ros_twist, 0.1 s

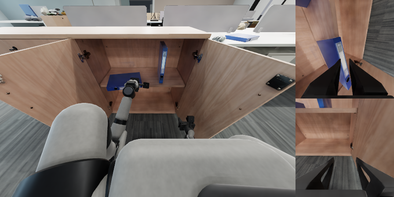R 422 -232 366, 97 0 -25, 0 -100 0, 61. L 618 159 546, 66 0 -75, -75 8 -66, 22. Base. Camera 63 59 976, 70 0 -72, 0 -100 0

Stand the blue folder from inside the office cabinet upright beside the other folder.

right_twist: {linear: {x: 0.000, y: 0.000, z: 0.000}, angular: {x: 0.00, y: 0.00, z: 0.00}}
right_gripper: {position: 0.062}
left_twist: {linear: {x: 0.011, y: 0.058, z: -0.039}, angular: {x: 0.01, y: -0.63, z: 0.25}}
left_gripper: {position: 0.034}
cmd_vel: {linear: {x: 0.000, y: 0.000}, angular: {z: 0.00}}
